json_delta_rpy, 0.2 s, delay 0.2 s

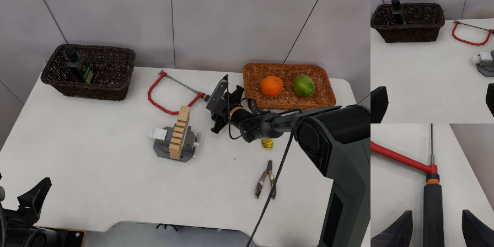R 465 -104 47, 74 36 -57, 68 -43 60, 49. L 102 289 268, 86 -9 -50, -9 -100 3, 99. Camera -1 -30 699, 50 4 -86, 8 -100 0

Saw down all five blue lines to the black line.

{"right": {"position": {"x": -10.0, "y": -21.7, "z": 37.1}, "grip": 0.75}, "left": {"grip": 1.00}}
